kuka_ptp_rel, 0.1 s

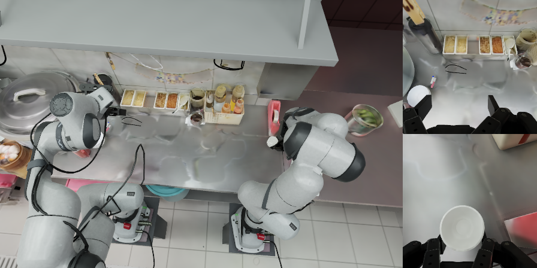R joints -40 12 11 -140 36 140 -132, 425 -453 75, 12 42 -90, 95 -31 -2, 51. L joints 6 -64 6 -160 1 126 9, 353 366 416, 51 0 -86, 0 -100 -1, 88. Camera -151 -48 1221, 47 2 -88, 7 -100 2

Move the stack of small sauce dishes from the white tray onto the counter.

R: PTP_REL {A1 0.99, A2 -0.44, A3 1.06, A4 -0.88, A5 1.34, A6 1.05, A7 0.76}
R: GRIP(10.6)
